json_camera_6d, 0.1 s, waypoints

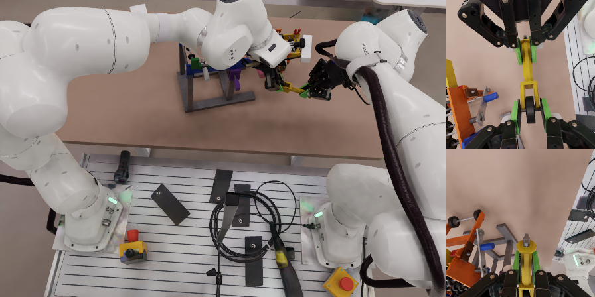R 246 -171 981, -51 31 80, -7 91 -40, 14. L 161 -190 957, 40 40 82, -8 91 -40, 28. Camera 1010, 1 -40 -92
{"right": {"position": [0.246, -0.171, 0.981], "rotation": [0.857, 0.266, 0.441, -0.075, 0.911, -0.404], "gripper": 0.014}, "left": {"position": [0.161, -0.190, 0.957], "rotation": [0.911, -0.098, -0.400, -0.077, 0.913, -0.400], "gripper": 0.028}}

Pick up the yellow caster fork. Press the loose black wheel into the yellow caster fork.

{"right": {"position": [0.243, -0.171, 0.980], "rotation": [0.854, 0.262, 0.448, -0.070, 0.913, -0.401], "gripper": 0.000}, "left": {"position": [0.161, -0.189, 0.957], "rotation": [0.910, -0.098, -0.402, -0.078, 0.913, -0.401], "gripper": 0.000}}
